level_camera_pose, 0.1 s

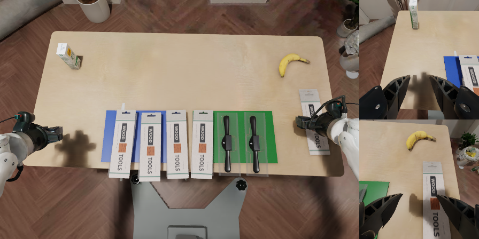R 458 786 239, 0 86 51, 100 -1 2, 79. L -427 714 187, 1 86 50, 100 0 -1, 42. Camera 854, -1 96 29, 100 1 0
R614696310500586551600499502079 L393679297501586550600500499042

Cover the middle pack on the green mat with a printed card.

R619699310500586550600499501079
